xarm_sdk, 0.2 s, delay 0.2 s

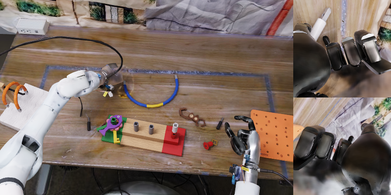R 475 -304 167, 80 60 -8, -60 80 -2, 32, tips -2 -141 244, -1 -183 244, 9 -146 145, 33 -145 138, 48 -147 128. L 694 189 22, 32 38 -87, 77 -64 0, 33, tips -38 148 232, -37 190 232, -13 155 133, 7 158 128, 24 168 121. Camera -8 -32 1105, 51 4 -86, 8 -100 0
right.set_servo_cartesian([474.8, -303.6, 166.9, -162.2, 85.4, -125.4])
right.set_gripper_position(285)
right.move_thumb(-1.7, -140.6, 243.9)
right.move_index(-1.4, -182.8, 244.3)
right.move_middle(9.0, -145.7, 144.6)
right.move_ring(32.9, -145.4, 137.7)
right.move_little(48.2, -147.3, 128.2)
left.set_servo_cartesian([693.8, 188.6, 22.3, -179.8, -29.7, 49.9])
left.set_gripper_position(301)
left.move_thumb(-37.8, 147.8, 232.1)
left.move_index(-36.9, 189.9, 231.7)
left.move_middle(-13.0, 155.2, 133.2)
left.move_ring(7.2, 158.4, 128.2)
left.move_little(23.7, 168.3, 120.8)

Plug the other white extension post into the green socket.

right.set_servo_cartesian([474.8, -303.6, 166.8, -161.8, 85.5, -125.0])
right.set_gripper_position(317)
right.move_thumb(-1.3, -141.4, 243.7)
right.move_index(-1.4, -182.7, 244.3)
left.set_servo_cartesian([696.3, 191.1, 11.9, -179.7, -29.6, 49.8])
left.set_gripper_position(323)
left.move_thumb(-37.9, 147.9, 232.1)
left.move_index(-36.7, 189.0, 231.5)
left.move_middle(-12.9, 155.2, 133.3)
